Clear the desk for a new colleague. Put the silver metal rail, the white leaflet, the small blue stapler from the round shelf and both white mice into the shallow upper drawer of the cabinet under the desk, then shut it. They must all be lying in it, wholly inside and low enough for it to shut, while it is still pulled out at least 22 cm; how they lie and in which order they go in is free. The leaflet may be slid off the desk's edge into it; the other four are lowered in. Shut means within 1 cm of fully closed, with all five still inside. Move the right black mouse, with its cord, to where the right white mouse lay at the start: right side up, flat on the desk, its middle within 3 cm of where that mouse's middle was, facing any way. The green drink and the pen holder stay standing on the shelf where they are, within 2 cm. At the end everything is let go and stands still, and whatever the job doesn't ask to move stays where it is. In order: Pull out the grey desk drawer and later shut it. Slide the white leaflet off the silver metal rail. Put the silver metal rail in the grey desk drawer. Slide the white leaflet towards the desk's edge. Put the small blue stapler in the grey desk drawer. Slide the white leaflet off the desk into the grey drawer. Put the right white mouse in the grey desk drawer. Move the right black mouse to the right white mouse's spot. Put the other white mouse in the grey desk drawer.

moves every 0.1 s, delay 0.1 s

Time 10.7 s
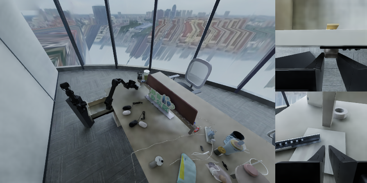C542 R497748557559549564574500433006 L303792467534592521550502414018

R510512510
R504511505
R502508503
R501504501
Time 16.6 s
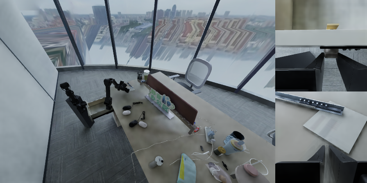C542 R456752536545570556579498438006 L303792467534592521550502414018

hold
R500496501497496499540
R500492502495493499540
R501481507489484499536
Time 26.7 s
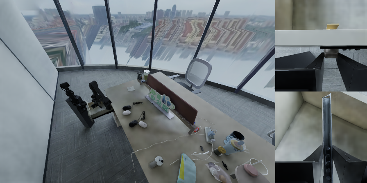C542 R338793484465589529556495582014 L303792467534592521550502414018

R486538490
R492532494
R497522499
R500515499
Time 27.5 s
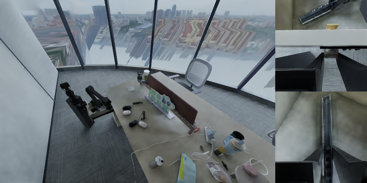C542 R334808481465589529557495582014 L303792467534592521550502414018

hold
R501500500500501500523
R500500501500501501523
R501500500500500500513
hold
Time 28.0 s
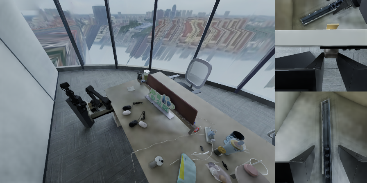C542 R334808482465589530557495582037 L303792467534592521550502414018

hold
hold
hold
R500492500500500500528
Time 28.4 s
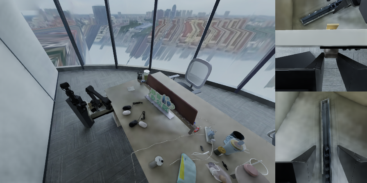C542 R334808482465589530557495582036 L303792467534592521550502414018

R500486500500500500528
R504470505500500500515
R509457511
R514444517
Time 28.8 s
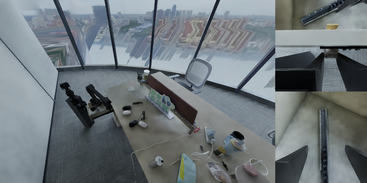C542 R335796484465589530558495582064 L303792467534592521550502414018

R516438520
R514434518
R512432514500499500500
R507431508
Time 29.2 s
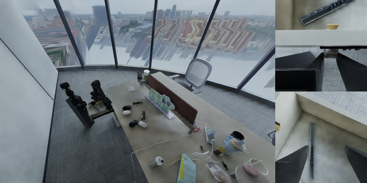C542 R340770491465589529557496582064 L303792467534592521550502414018

R505430505499501500500
R512435505499504500500
R521439508500508500500
R540457514499515500500
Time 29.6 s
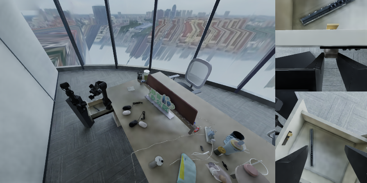C542 R345744494466589530561496579064 L303792467534592521550502414018

R553470521499520500500
R564486525499526500500
R566494525500528500500
R567500525500529500500
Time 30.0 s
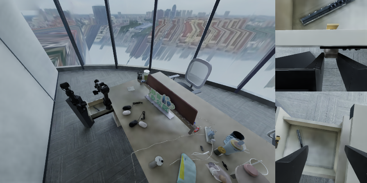C542 R368735503478589539584497555064 L303792467534592521550502414018

R567501525499530500500
R567501524499530500500
R567500525500529500500
R568500525500528500500
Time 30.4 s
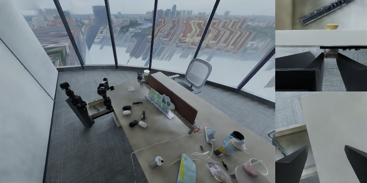C542 R399736513498590544599497511064 L303792467534592521550502414018

R567499526500527501500
R567499526500525501500
R567500525500523500500
R567500525500521500500
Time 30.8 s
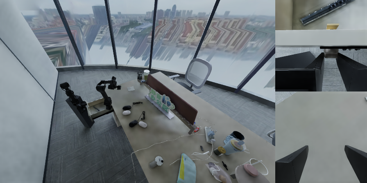C542 R426736523512590542597498477064 L303792467534592521550502414018

R567500525500519500500
R567500525500517501500
R565500525500515501500
R555500521500511500500
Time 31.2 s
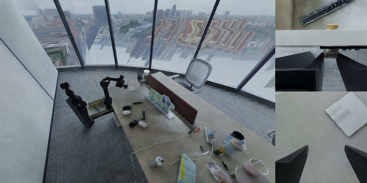C542 R450737531520590539590498457064 L303792467534592521550502414018

R545501517500509500500
R534500513500506500500
R529500511499505501500
R516500505499503500500
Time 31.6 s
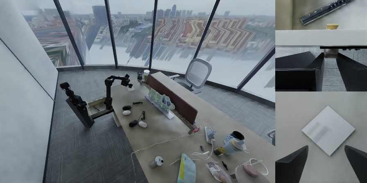C542 R465737537523590536586499449064 L303792467534592521550502414018

R505500502
hold
hold
hold
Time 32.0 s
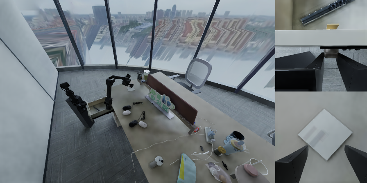C542 R466737537523590536586498448064 L303792467534592521550502414018

hold
R503501505
R505504510
R513507521
R518510530501500500500
R522511536
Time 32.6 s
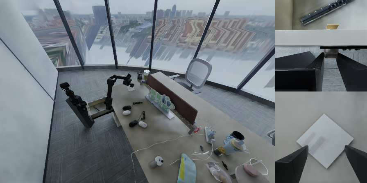C542 R470740545524590536585498448064 L303792467534592521550502414018

R523513539
R522514536501499500500
R519516531
R510519518
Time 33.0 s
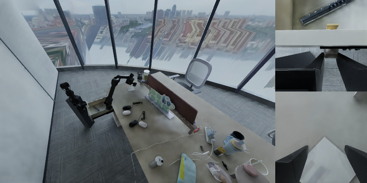C542 R479747559523590537586499448064 L303792467534592521550502414018

R504520507
R500516501
R500510500
R500504500
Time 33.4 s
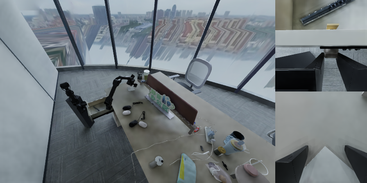C542 R480752560523590537586499448064 L303792467534592521550502414018

R500502500
R500502499
R500502500
R499502500
R499503499
R499503499
hold
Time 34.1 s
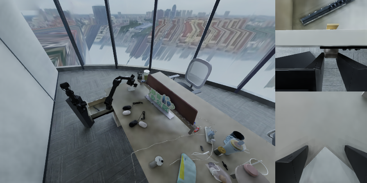C542 R480752560523590538586499448064 L303792467534592521550502414018

R500499500
R499498499
R498499498499502501500
R496500496498503501500
R492501492497507502500
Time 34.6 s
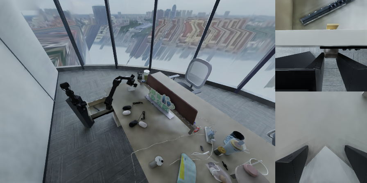C542 R479752560523590536585499447064 L303792467534592521550502414018

R488501488496511503500
R485501485495515505500
R482501482494516506500
R482501482496516505500
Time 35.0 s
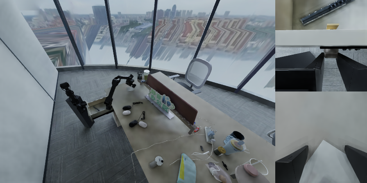C542 R474752554524594525574499432064 L303792467534592521550502414018

R482501482497516503500
R481501482498516503500
R481501481498517503500
R480501481498516503500
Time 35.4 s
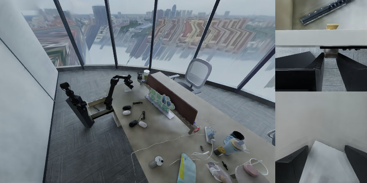C542 R465752546525596515554499416064 L303792467534592521550502414018

R480500481498516503500
R478501483499510503500
R477501486499505503500
R476501488499501503500
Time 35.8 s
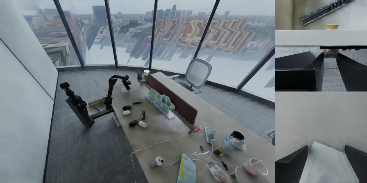C542 R458753540524597510543498410064 L303792467534592521550502414018

R476500489499500503500
R476500488499500503500
R476500488499500503500
R476500488499500503500
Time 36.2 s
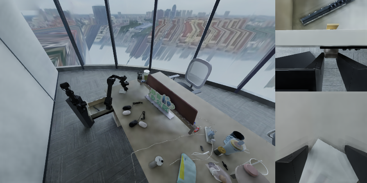C542 R448753535520598508543498410064 L303792467534592521550502414018

R476500488499500503500
R476500488
R476500488499500502500
R477500488
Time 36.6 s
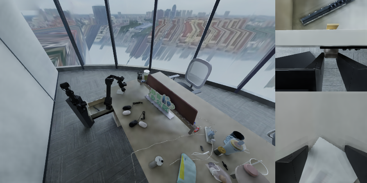C542 R438753530517598506544498410064 L303792467534592521550502414018

R477500489
R478500489
R480500490
R487500494
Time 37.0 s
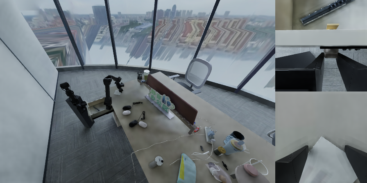C542 R429753526517598506543498410064 L303792467534592521550502414018

R491499497
R497500499
R500501499
R500501500
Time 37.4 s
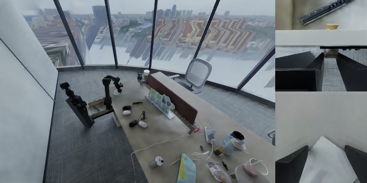C542 R428753525517598506543498410064 L303792467534592521550502414018

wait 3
R500499499
R499498500
R497499499
R495499498
R488499494
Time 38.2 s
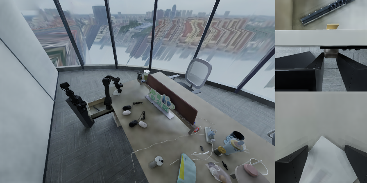C542 R427752525517598507543498410064 L303792467534592521550502414018

R483499491
R477500489
R476500488
R475499488
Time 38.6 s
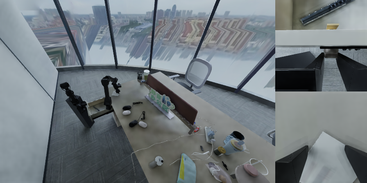C542 R419752521518598506543498410064 L303792467534592521550502414018

R476500488
R476500488
R475499487
R475499488
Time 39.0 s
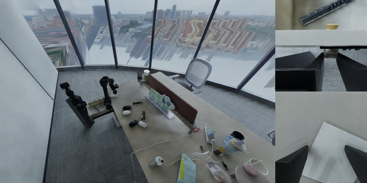C542 R409752516518598507543498410064 L303792467534592521550502414018

R476499488
R476499488
R475500488
R475500488
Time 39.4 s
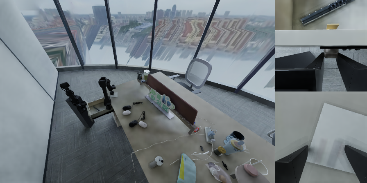C542 R399752511518598507543498410064 L303792467534592521550502414018

R476499488
R476499487
R476499488
R477497489
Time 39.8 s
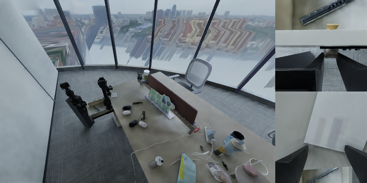C542 R388752506519598507543498410064 L303792467534592521550502414018

R479495490
R486495493
R491496497
R496498499
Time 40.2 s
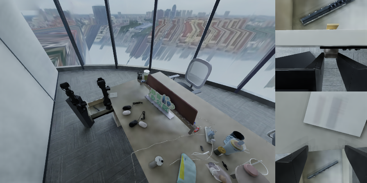C542 R383751503519598507543498410064 L303792467534592521550502414018

R498499500
hold
hold
R501492500501498501500
R501485500501496501500
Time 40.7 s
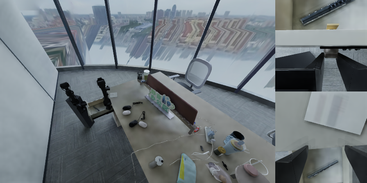C542 R383750504519598508543499410064 L303792467534592521550502414018

R511472503503495502500
R521462506504495503500
R541463511506500503500
R555468513507504502500
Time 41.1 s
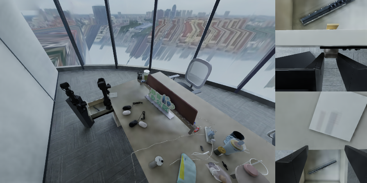C542 R391737506515598513548505412064 L303792467534592521550502414018

R563473515507507501500
R563475515507507499500
R564476515507506497500
R565476515508505496500
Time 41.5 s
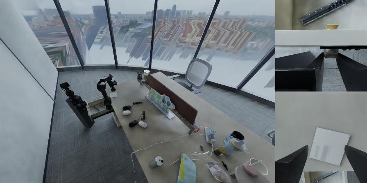C542 R417728511517596521539513409064 L303792467534592521550502414018

R565476516508502494500
R565477516506501493500
R564476516505499492500
R565476515505498491500
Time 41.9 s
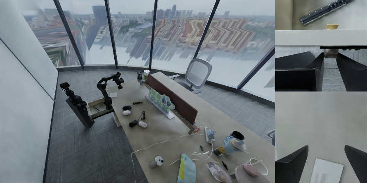C542 R444719517525592529538518409064 L303792467534592521550502414018

R565476515505496489500
R565476515504494488500
R565476515502493487500
R565476516501492487500
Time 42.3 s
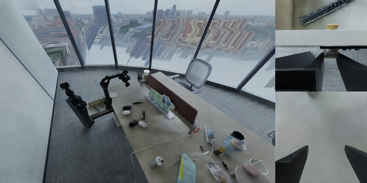C542 R470710523536586535547516413064 L303792467534592521550502414018

R564477516500492486500
R563476515500491485500
R552480512500492487500
R542484510499493490500
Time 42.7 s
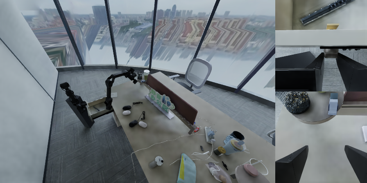C542 R495703529547579540559506420064 L303792467534592521550502414018

R533488508499495492500
R528489507499496493500
R516493503499497495500
R505497502
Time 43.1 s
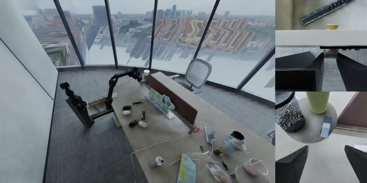C542 R506699531551575542564499423064 L303792467534592521550502414018

hold
hold
hold
hold
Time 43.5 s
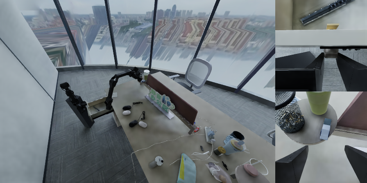C542 R506700532551575542565499424064 L303792467534592521550502414018

hold
R505503504
R510507507
R521518515500500501500
R529525523
R527524522499500501500
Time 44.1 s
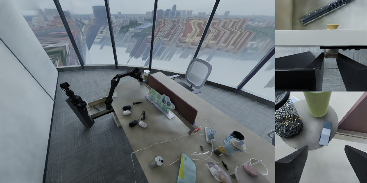C542 R514706537551575542565499424064 L303792467534592521550502414018

R522522518
R515514512
R509510509
R504505504
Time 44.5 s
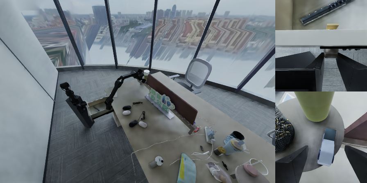C542 R520713542550576542565499424064 L303792467534592521550502414018

R501501502
hold
hold
hold
